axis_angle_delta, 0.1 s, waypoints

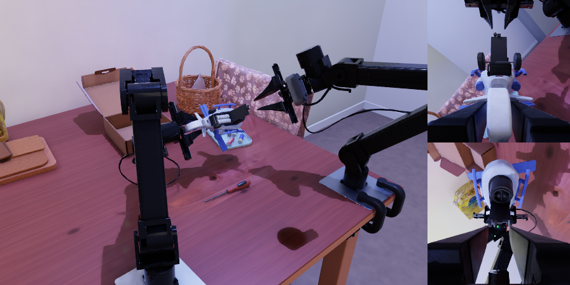R 236 -143 203, 60 67 -45, -67 10 -74, 27. L 325 -12 136, -7 -100 -7, -68 9 -73, 24. Camera -486 516 633, 71 -50 -50, -57 -82 0

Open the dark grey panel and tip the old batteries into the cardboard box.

right position: 0.0 0.0 0.0; rotation: 0.82 0.55 -0.15 1.0; gripper: 2.8
left position: -0.1 0.0 0.0; rotation: 0.82 0.56 0.04 0.6; gripper: 0.0
